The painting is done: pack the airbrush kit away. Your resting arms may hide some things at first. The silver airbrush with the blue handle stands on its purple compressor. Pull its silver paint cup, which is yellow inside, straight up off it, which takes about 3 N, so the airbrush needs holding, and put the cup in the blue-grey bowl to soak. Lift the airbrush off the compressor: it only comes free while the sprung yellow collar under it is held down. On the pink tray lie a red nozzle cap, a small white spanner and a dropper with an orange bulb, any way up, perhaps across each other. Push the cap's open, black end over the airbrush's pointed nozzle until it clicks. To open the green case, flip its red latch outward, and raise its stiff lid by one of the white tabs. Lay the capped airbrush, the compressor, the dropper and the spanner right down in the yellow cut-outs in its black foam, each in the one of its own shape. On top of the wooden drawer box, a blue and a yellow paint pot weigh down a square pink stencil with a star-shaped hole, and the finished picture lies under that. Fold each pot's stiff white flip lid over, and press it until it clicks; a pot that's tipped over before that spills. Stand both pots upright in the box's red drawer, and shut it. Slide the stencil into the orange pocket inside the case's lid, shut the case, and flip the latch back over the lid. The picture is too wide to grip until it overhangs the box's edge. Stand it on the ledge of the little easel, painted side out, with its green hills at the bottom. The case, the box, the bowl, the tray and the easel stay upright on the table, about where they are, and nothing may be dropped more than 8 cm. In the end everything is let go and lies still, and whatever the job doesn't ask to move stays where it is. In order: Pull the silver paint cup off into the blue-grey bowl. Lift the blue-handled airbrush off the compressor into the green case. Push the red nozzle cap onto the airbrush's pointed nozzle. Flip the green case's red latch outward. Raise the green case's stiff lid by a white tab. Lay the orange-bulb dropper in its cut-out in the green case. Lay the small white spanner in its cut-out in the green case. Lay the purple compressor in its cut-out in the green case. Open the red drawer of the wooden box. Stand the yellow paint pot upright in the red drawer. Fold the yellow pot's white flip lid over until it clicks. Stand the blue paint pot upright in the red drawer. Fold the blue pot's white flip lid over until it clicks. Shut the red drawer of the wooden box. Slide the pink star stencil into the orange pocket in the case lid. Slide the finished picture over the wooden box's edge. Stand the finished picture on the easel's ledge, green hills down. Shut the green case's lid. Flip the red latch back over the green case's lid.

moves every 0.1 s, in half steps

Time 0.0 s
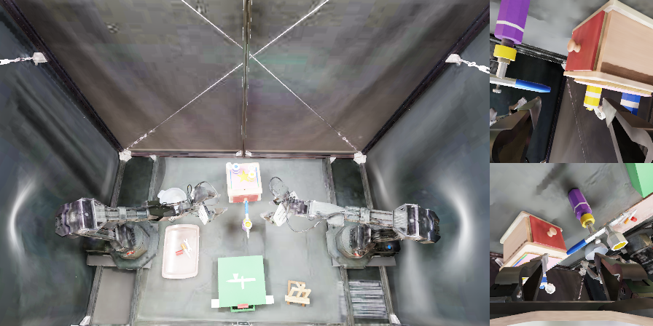C564 R529762328434572521443471423064 L488774340586538534457520588064

R498502501508492501500 L508488491500504507494
R498504501516484505500 L515474481501510514494
R497506502526476508500 L530448470502516519500
R497502502532472509500 L538438461503520523500
R497498502534472509500 L540436457503524528500
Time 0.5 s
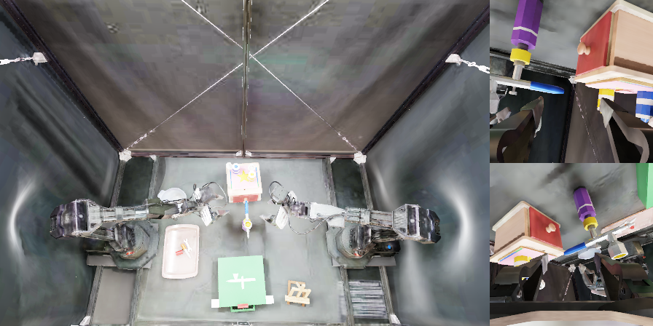C564 R528764329429567522456482412064 L491770335581552526462513591058

R498498504536472511500 L539436455502524529500
R497500502536472511500 L539438455500524530500
R495500504536472511500 L540442457501524532500
R495498504537472509500 L540454457501524534500
R497500502536472508500 L539458455500524533500
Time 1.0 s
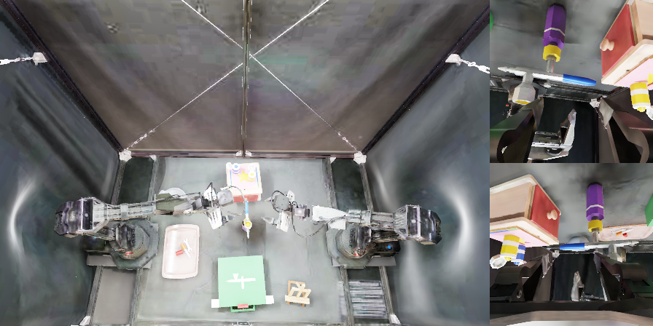C564 R528766329421557522475503403064 L497761327569571514474506596058

R497502502536474508500 L538466454500524533500
R497502502536474508500 L537472457500524533500
R497506502536474508500 L539478453500524533500
R497508502536476508500 L541484454500524533500
R497508502536478508500 L540500460501520524500
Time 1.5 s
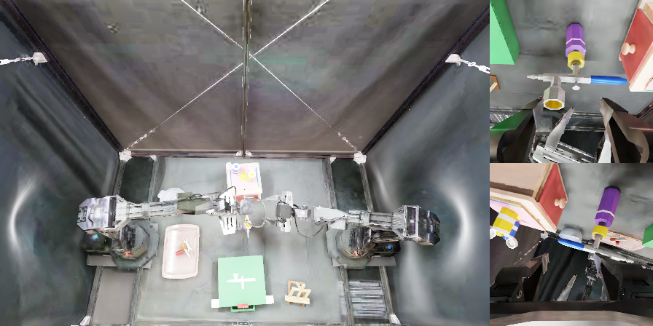C564 R527767330413546520497535406064 L505760318545589503492501600058

R497508502534478509500 L541514469501516517500
R498510504536480508500 L528504481500510507500
R496508505536480508500 L517492489
R497508502536480508500 L510478493
R497510502536480508500 L508478494500502493500
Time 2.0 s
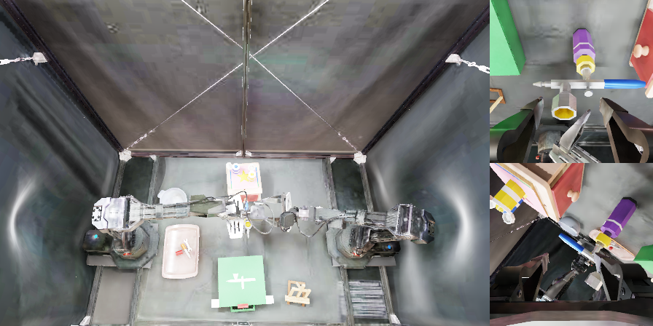C564 R526769330408535516509561421064 L509764315538592501497500600058

R497510502536480508500 L508478494500502493500
R497510502536480508500 L508478494500502493500
R498510504537482509500 L506480495
R500510503537482509500 L505482496
R500510503536482511500 L503484498
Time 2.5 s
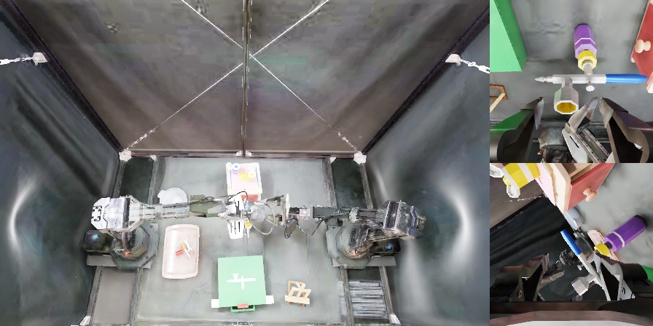C564 R525771331404525510516583446064 L510763315540592501497500600058

R500512503536484511500 L500490497
R500512503537484512500 L500496500
R498512501535484513500
R500512503535486516500
R500510503535486516500
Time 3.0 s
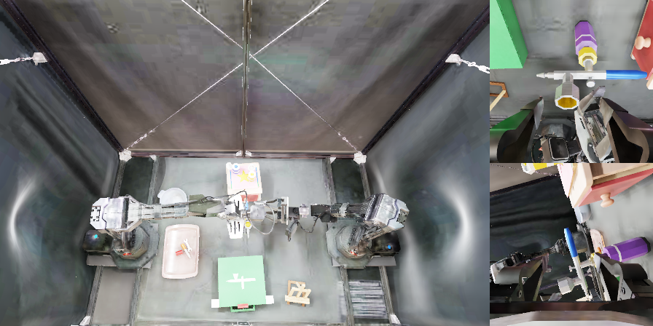C564 R524773332401513503512596476064 L510761315541591501498500600058

R498510501535488516500
R497510502535488519500
R490504503524492515500
R484498505513496510500
R478494504508498507500
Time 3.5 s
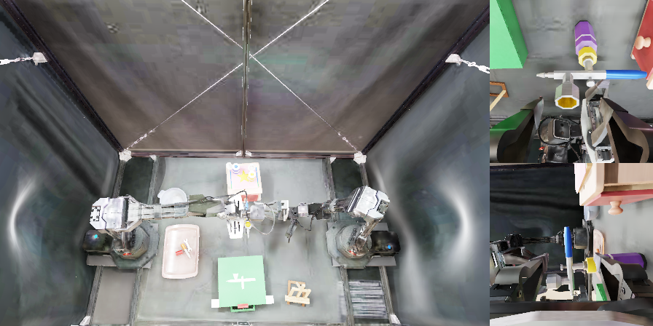C564 R522776332400505498505600495064 L510761315541591501498500600058

R478494501506498508500
R478492501506498508500
R478494497505498506500
R483492498504498505500
R489490498
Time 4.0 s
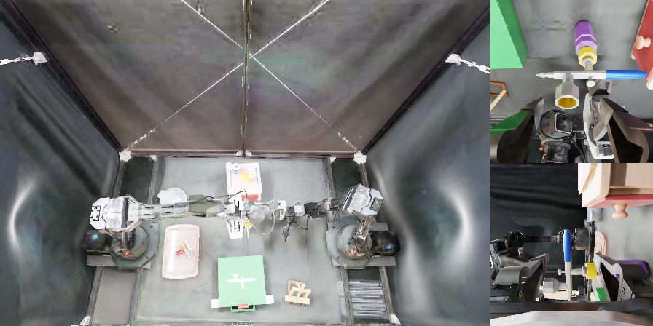C564 R519776333400502497502600499064 L510761315541591501498500600058

R493490498
R495490496
R496490498
R496492498
R496492498
R497494500
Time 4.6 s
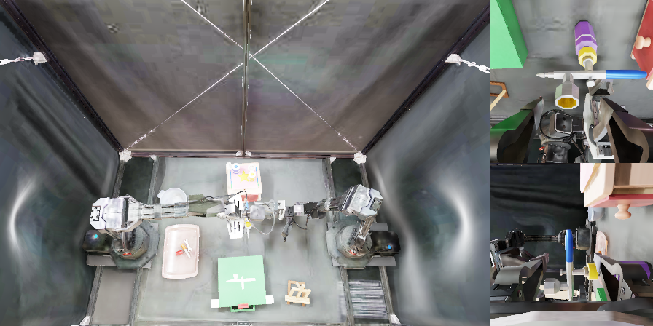C564 R519775333400501497501600499064 L510761315541591501498500600058

hold
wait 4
R488498497 L505512496
R478496497 L508520494
R472500496 L510524493
R480504497 L508522491
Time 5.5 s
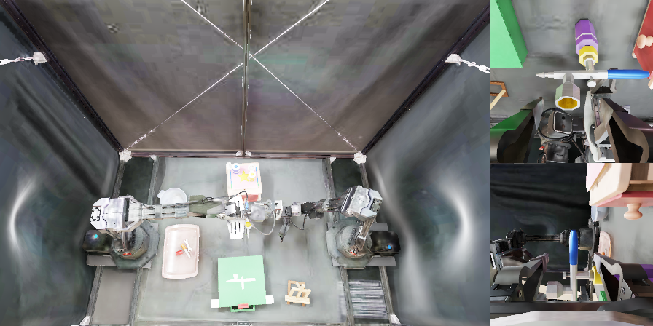C564 R515774332400500497500600500064 L511762314542591501498500600058

R486508501 L510524493
R486508501 L508524494
R483508501499500498500 L509524496
R482508499 L509526496
R482508499 L509528496
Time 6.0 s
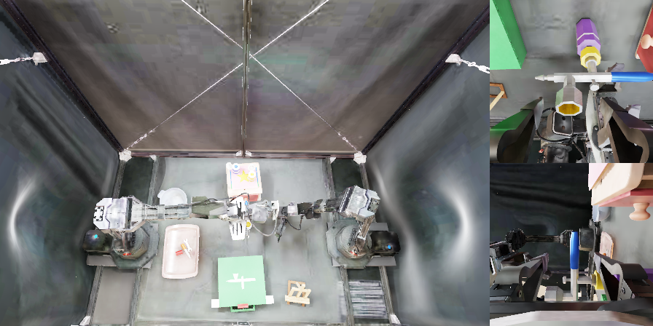C564 R512773332400499497499600501064 L512765314542591501498500600058

R487508500 L506524495
R491508502 L504516495
R497510502 L502514496
R498510501 L501512494
R500510500 L502512496
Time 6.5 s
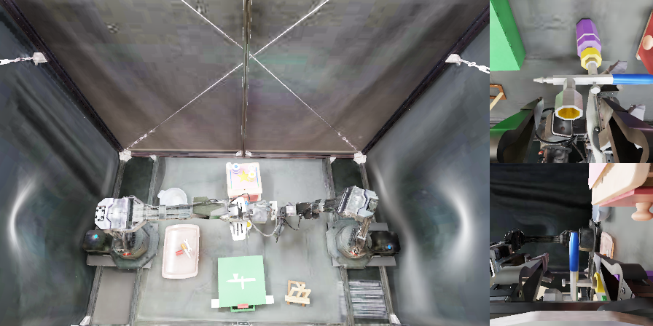C564 R510774332400500497499600501064 L513767314542591501498500600058

R500508500 L504512495
R500506500 L502508496
R501504502 L500504497
hold
hold
hold
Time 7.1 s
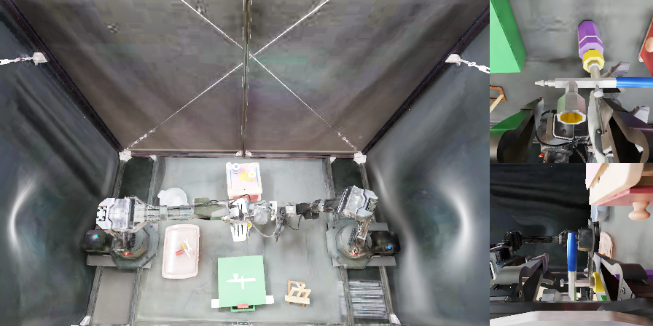C564 R510774332400500497500600500064 L513768314541591501498500600058

R501502502502500499460 L502500499498500501460
R498500501502500499460 L500500500498500501460
R501500502500500500460 L500498500500500500460
R500498500501500502468 L501496502499500498473
R500498503501500502481 L501494502499500498473
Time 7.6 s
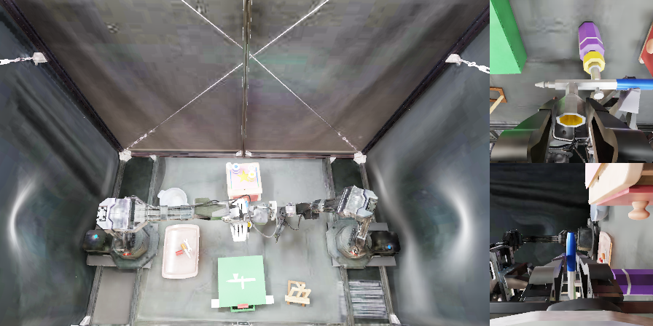C564 R510775331400501496501600500013 L513768313541591500498501600027

R500500500500500500488 L501496502500500500473
R500500500500500500488 L503496500
R498498501501500502488
hold
hold
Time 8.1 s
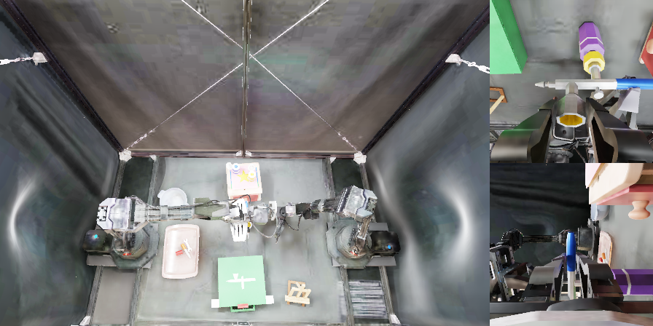C564 R510775331400500496500600500013 L513768313540592500498501600027

hold
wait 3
L502482499
L501468502
L501454502
L503446500
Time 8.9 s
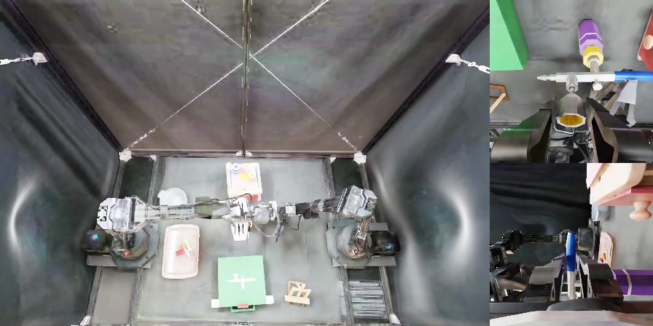C564 R510774332400500496500600501013 L513764313539592500498501600027

L488444504
L473446511
L450468520500496500490
L433492531500494503490
L419514536499494506490
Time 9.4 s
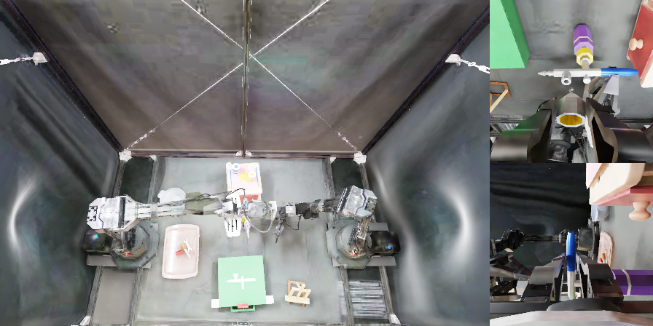C564 R510775332400500496500600501013 L506757316539592501497501600027

L418524537498494507490
L417526536498492504490
L415528534498490504490
L434524525498492504490
L434524525498492504490
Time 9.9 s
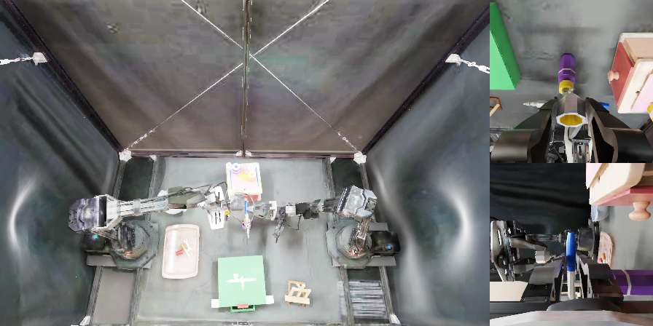C564 R510775332400500496500600501013 L490761323537593502493501600027

L428530527498492504490
L420534533498488504490
L435528527498490504490
L435528524498490501490
L428532524497488502490
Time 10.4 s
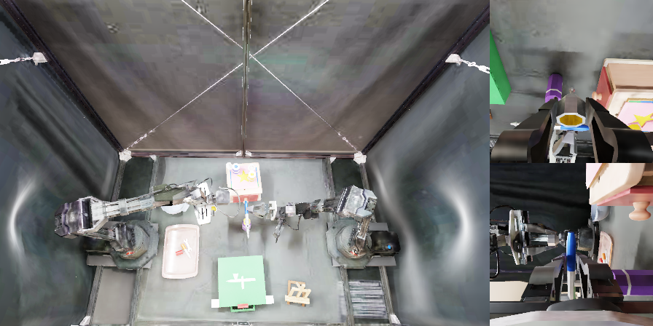C564 R510775332400500496500600501013 L477765328537593503487502599027

L417536530497484502490
L434532522498488504490
L434532522498486501490
L428536524498484501490
L419538532498480501490
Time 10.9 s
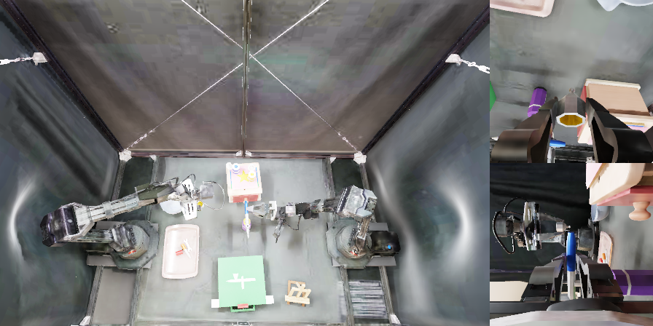C564 R510775332400500496500600501013 L463769334538592507477502597027

L436532521497484502490
L435534520497482502490
L429538522498480501490
L418542527498476501490
L435536520497480502490
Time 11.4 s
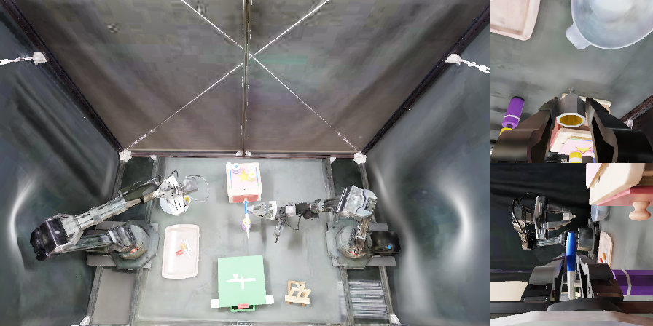C564 R510775332400500496500600501013 L449773340538591514464501593027

L438538517497478502490
L435542517497476502490
L435544520497474502490
L442540516497478502490
L460532507497486502490
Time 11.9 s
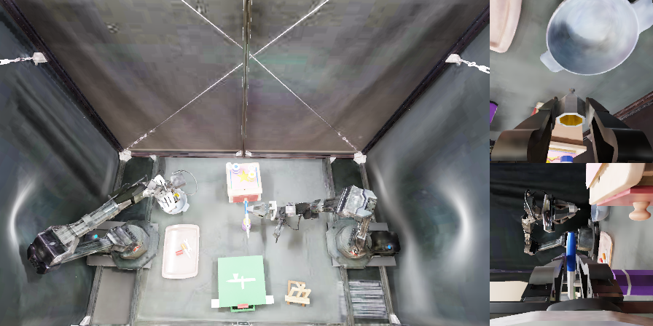C564 R510775332400500496500600501013 L438777345537591521450500586027

L471536502495490504490
L479542499495494504490
L482544496495494504490
L482540496495494504490
L484538495494496505490
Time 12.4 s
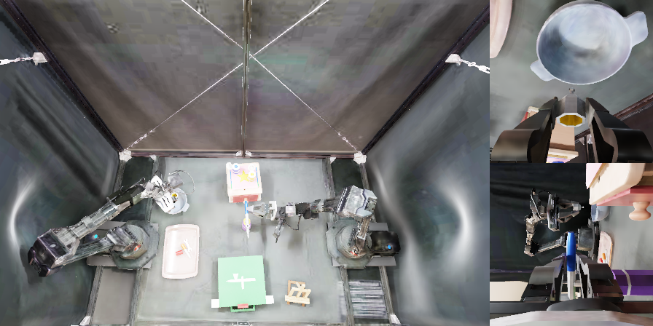C564 R510775332400500496500600501013 L435781347537590523447500585027

L482538493494494505490
L484538495494494505490
L484538495494494505490
L485534494494496505490
L488526491495498504490
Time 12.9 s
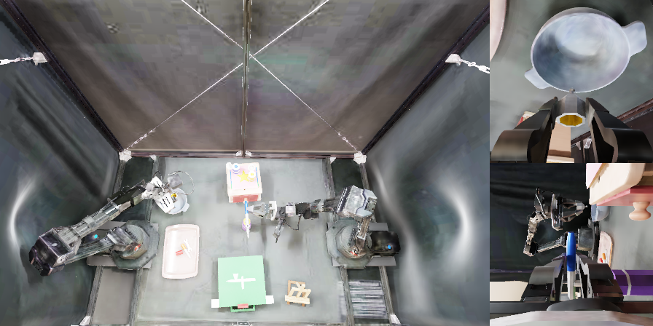C564 R510775332400500496500600501013 L434784347536590524445499584027

L490524490492498503490
L490522490492498503490
L488522491494496505490
L488522491494498505490
L492516493495498504490
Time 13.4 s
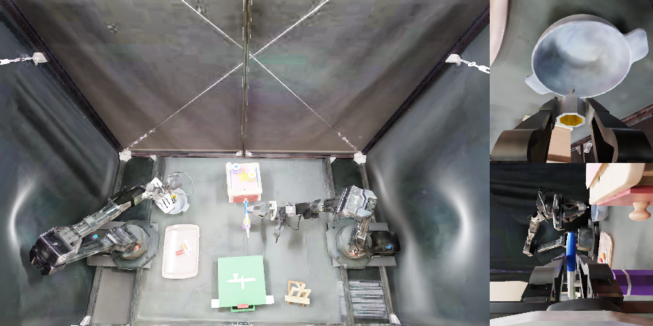C564 R510775332400500496500600501013 L434786347535591523445500583027

L494510495
L496504498
hold
hold
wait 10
L502522499
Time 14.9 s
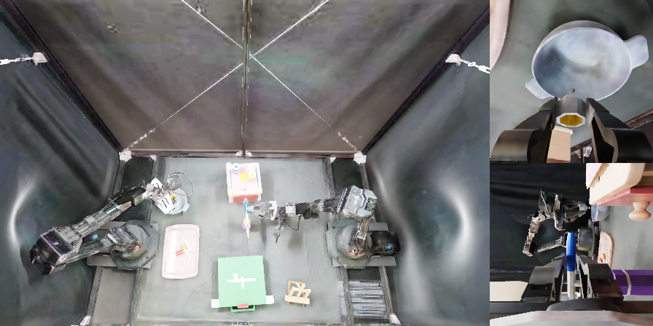C564 R510775332400500496500600501013 L433788346534591522444501583027

L500542500
L502538499
L500536500
L500534500
L500536500
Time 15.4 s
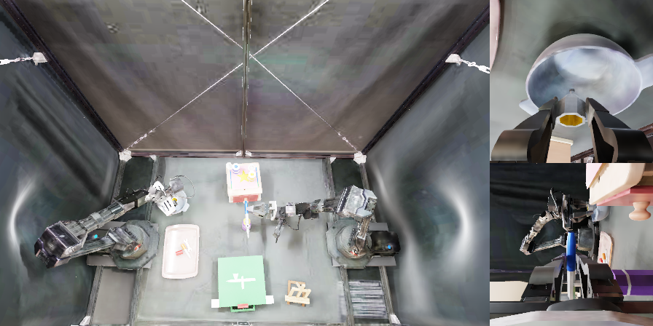C564 R510775332400500496500600501013 L433796346534592522445501583027

L500526500
L500522500
L502520499
L500520500
L500518500
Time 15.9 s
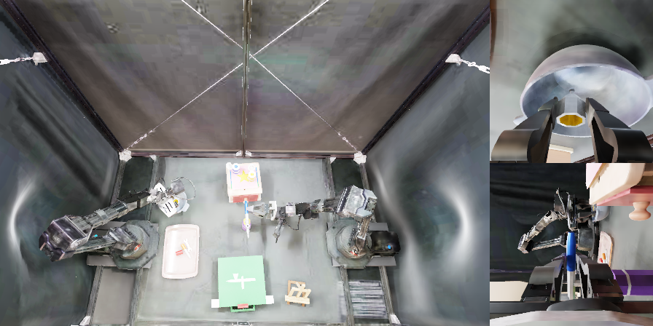C564 R510775332400500496500600501013 L433801346534592521444501583027

L499518498
L500518500
L499514498
L500506500
hold
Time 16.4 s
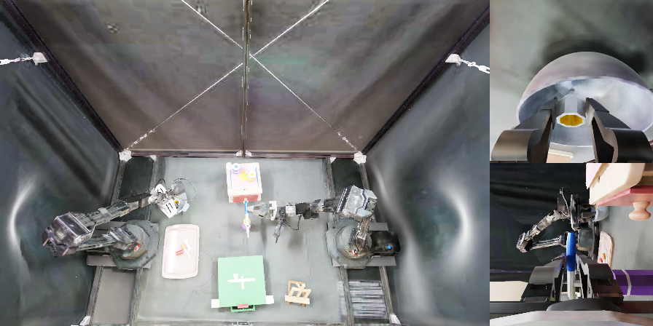C564 R510775332400500496500600501013 L433803346534591521444501583027

hold
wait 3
L499502498500500500527
L499502498500500500527
L500500500500500500523
L499500498500500500506
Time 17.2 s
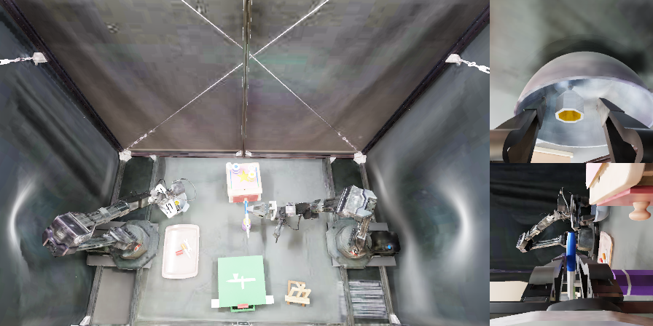C564 R510775332400500496500600501013 L433803346534591522444501583053

hold
hold
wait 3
L504470499
L506440498502502499500
L534428495514514495500
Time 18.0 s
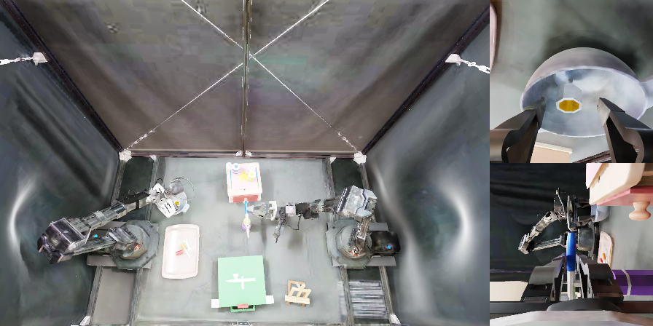C564 R510775332400500496500600501013 L432798345534591522444501583054

L559430488524526492500
L580450480526534488500
L587464476528534484500
L566476488520522487500
L568480484518522487500
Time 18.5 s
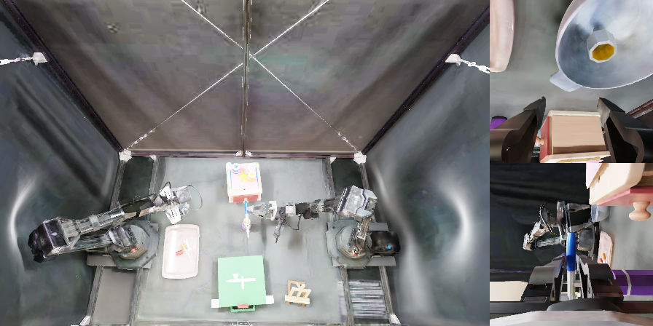C564 R510775332400500496500600501013 L446791341546584529461490591054

L573482480515522484500
L574482479515522484500
L579480475513520480500
L583478474511520479500
L589476472512522476500
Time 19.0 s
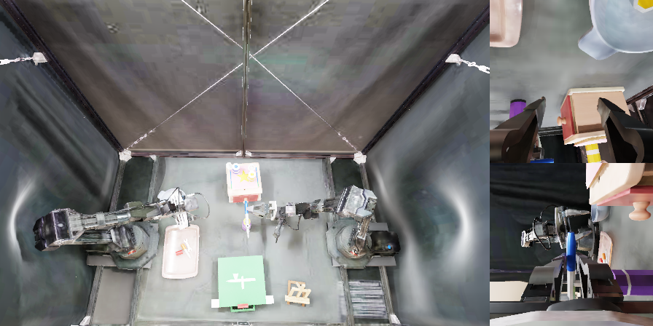C564 R510775332400500496500600501013 L460789336560575528472486595054

L594472471508522474500
L594472471505520474500
L595470470504518472500
L571476478501514479500
L572476476499514478500
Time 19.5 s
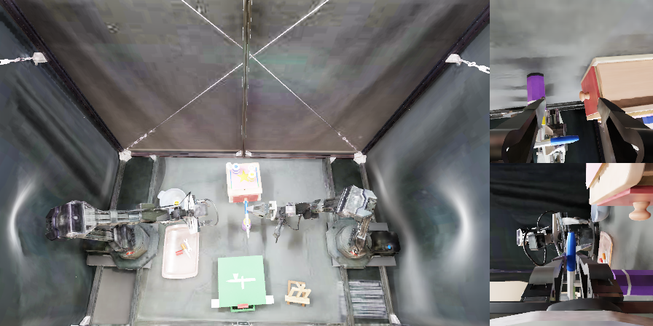C564 R510775332400500496500600501013 L476786331573564523481487597054

L579474472497516477500
L592472465497520472500
L568474474497516480500
L568476474495514481500
L572474473494514479500
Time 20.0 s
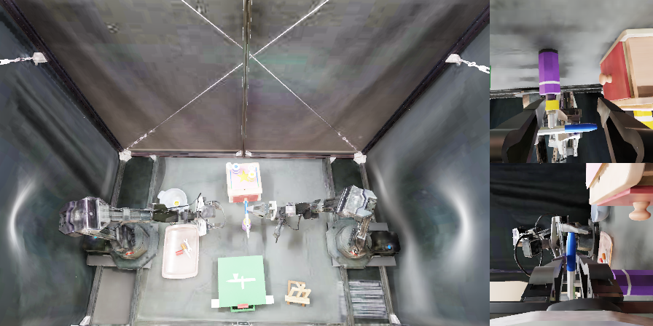C564 R510775332400500496500600501013 L489784327583554513488493599054

L575474470493516478500
L565476473493514480500
L547478479496510485500
L541484484497508490500
L540486487498506491500
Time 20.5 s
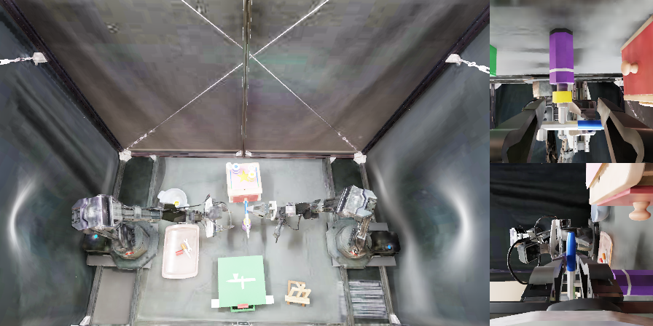C564 R510775332400500496500600501013 L498784324588548506494498600054

L539486488498504491500
L534486489498504491500
L532486489498506491500
L532484489498506491500
L532484489500504493500
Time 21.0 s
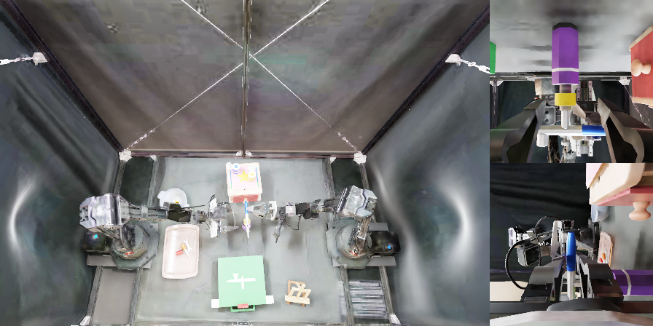C564 R510775332400500496500600501013 L503784323589546504496500600054

L530484490500504493500
L524484489500504493500
L520484490500504493500
L516482491501502494500
L514480492
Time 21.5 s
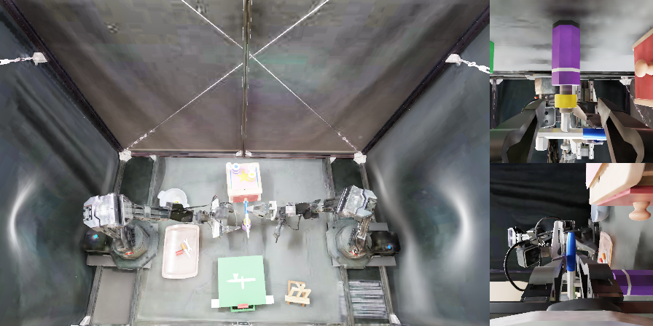C564 R510775332400500496500600501013 L504785323589545503496500600054

L514482492
L513480490501504494500
L511484494
L506488495
L503492498
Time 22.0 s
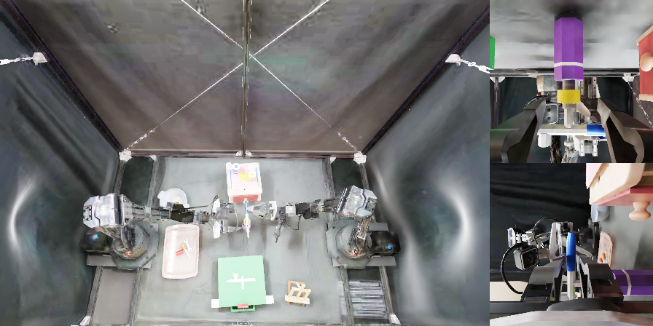C564 R510775332400500496500600501013 L506783322590544502498500600054

L502494499
L502494499
hold
hold
hold
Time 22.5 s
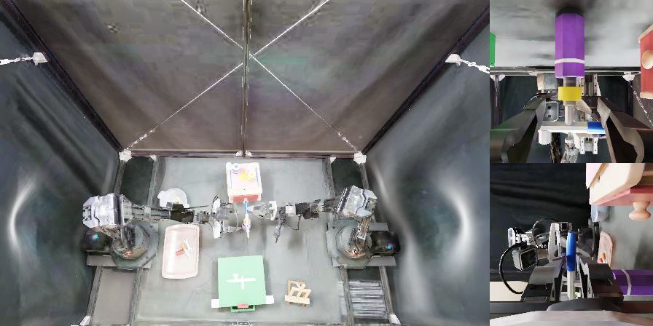C564 R510775332400500496500600501013 L506783322590543502498500600054

hold
L511506502
L521512501
L526518501
L517518499
L514514499
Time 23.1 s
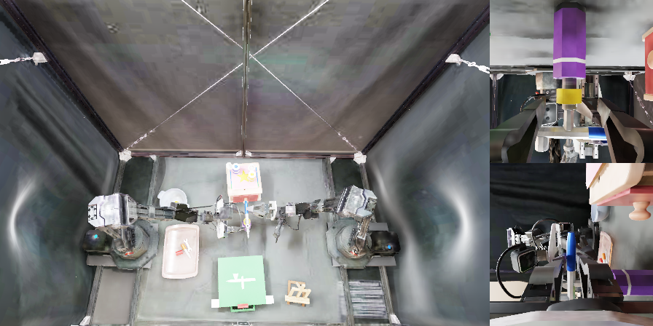C564 R510775332400500496500600501013 L510783322590543502497501600054

L514516499
L516516498
L514516499
L516516501
L513514500
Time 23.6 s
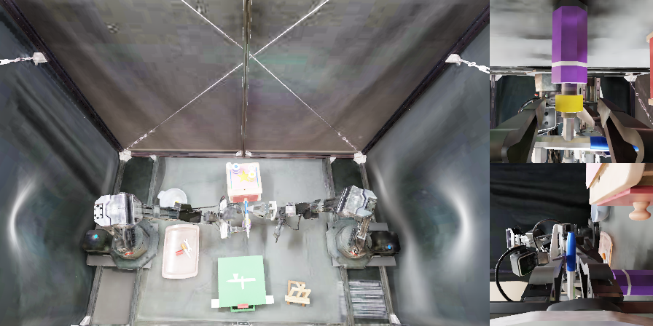C564 R510775332400500496500600501013 L513785322590543502497501600054

L509512498
L503510498
L500510497
L500508500
L500508500
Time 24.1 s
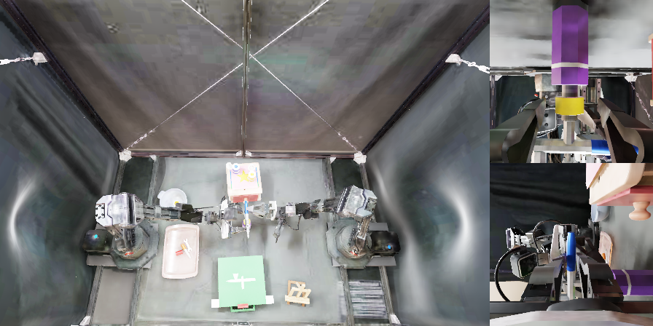C564 R510775332400500496500600501013 L514785322590543502497501600054

L500508500
L500506500
hold
hold
hold
hold
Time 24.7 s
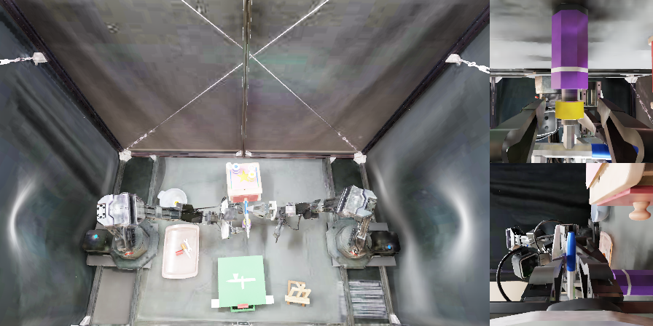C564 R510775332400500496500600501013 L514786322590543502498500600054

L500500500500500500460
L500500500500500500460
L500500500500500500460
L498500501500498500473
L498500501500498500473
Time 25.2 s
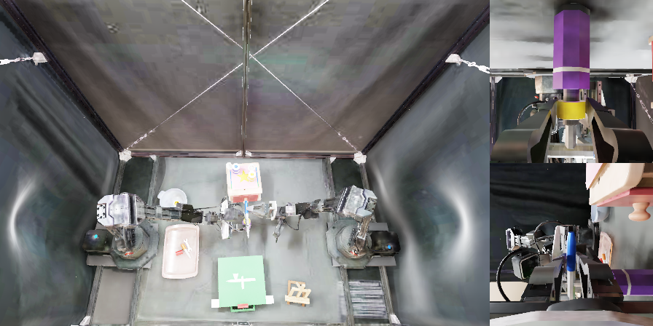C564 R510775332400500496500600500013 L514786322590543502497500600028

L500500500500500500473
hold
hold
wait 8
L500510500
L500520500
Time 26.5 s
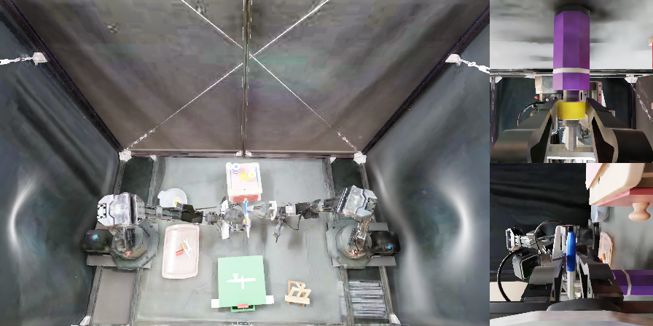C564 R510775332400500496500600500013 L514787322590543502498500600028

L497528500
L497530500
L497524500
L494522499
L492522499
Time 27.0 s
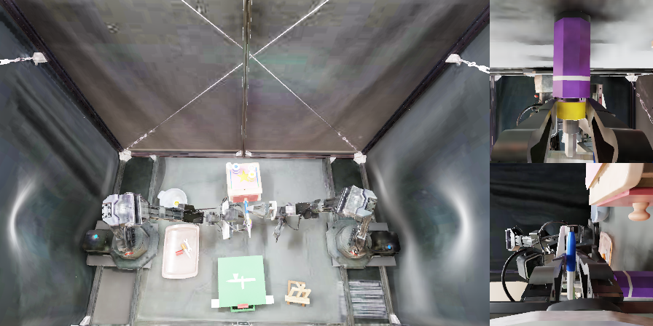C564 R510775332400500496500600500013 L515788322591541502497501600028

L490520500
L490522500500500507490
L490522500500500507490
R500486500 L490524500500500507490
R500476500 L492522499
R500468500 L490522500
R502476499 L490522500500500507490
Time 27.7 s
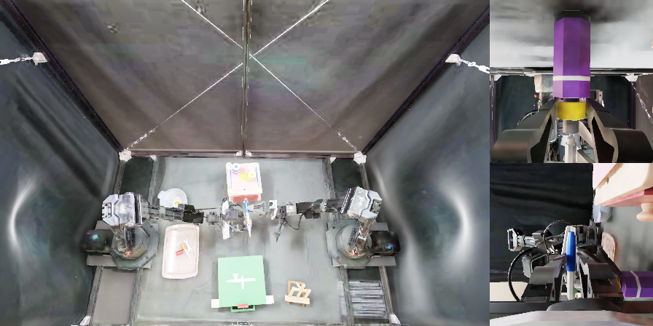C564 R510771332400500496500600501013 L515788322591541502497501600028

R502482499 L490522500500500507490
R500482500 L490522500500500507490
R501482502 L490522500500500507490
R500480500 L490522500500500507490
R500480500 L490522500500500507490
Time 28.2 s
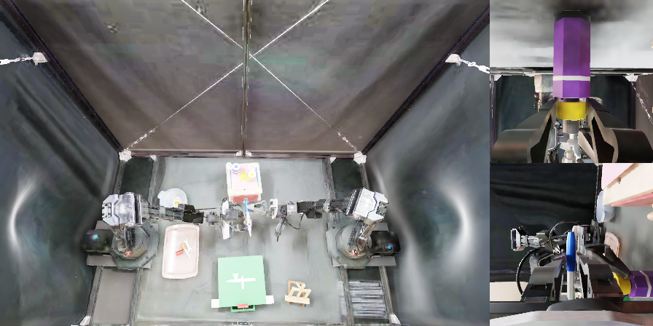C564 R510768332400500497500600501013 L515788322591541502497501600028

R498482501 L490522500500500507490
R498488501 L492522499500500507490
R500494500 L490522500500500507490
R498496501 L490522500500500507490
R498494501 L490522500500500507490
R498494501 L490522500500500507490
